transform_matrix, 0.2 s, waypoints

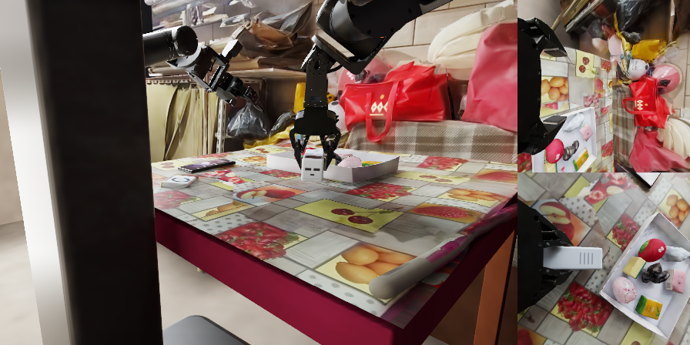R 262 -153 63, 21 13 -97, 50 -86 -1, 43. L 461 222 179, 80 -14 -58, -15 -99 3, 107. Camera -368 -541 203, 74 64 -21, 66 -75 0
right matrix: 0.837 0.504 0.215 0.262 0.486 -0.864 0.134 -0.153 0.253 -0.008 -0.967 0.063; gripper: 0.043
left matrix: 0.582 -0.154 0.799 0.461 -0.067 -0.988 -0.142 0.222 0.811 0.029 -0.585 0.179; gripper: 0.107

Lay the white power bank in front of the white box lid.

right matrix: 0.737 0.646 0.199 0.274 0.623 -0.763 0.170 -0.133 0.262 -0.001 -0.965 0.066; gripper: 0.000
